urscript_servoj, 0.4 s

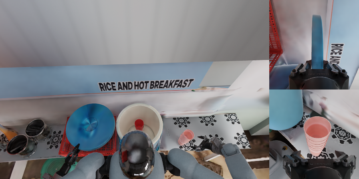R joints -13 -45 -65 117 53 7 -44, 181 -460 195, 46 39 -80, 66 -76 1, 100. L joints 27 59 98 -127 -123 16 87, 145 354 400, 90 -44 0, 0 0 100, 32. Camera -120 9 1395, 56 -2 -83, -5 -100 -1
servoj([-0.2286, -0.7768, -1.1382, 2.0429, 0.9208, 0.1192, -0.7756]) # right
rq_move(4) # right
servoj([0.4750, 1.0366, 1.7133, -2.2102, -2.1385, 0.2828, 1.5122]) # left
rq_move(175) # left

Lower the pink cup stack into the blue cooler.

servoj([-0.2355, -0.5957, -1.2199, 2.0518, 0.8869, 0.0795, -0.5779]) # right
rq_move(18) # right
rq_move(216) # left
